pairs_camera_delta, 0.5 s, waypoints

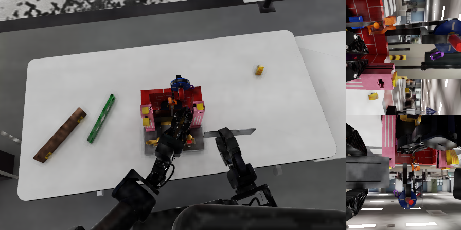R 146 61 733, -33 -85 42, -3 -43 -90, 57. L 46 -9 849, 40 -85 33, 91 38 -13, 8. Camera 925, 0 -36 -93

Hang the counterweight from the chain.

R: position x=+0 y=+0 z=+0 rotation rx=+0.0 ry=+0.0 rz=+0.1 grip=-41 | L: position x=-1 y=-5 z=-6 rotation rx=+0.5 ry=+0.3 rz=-0.3 grip=-8
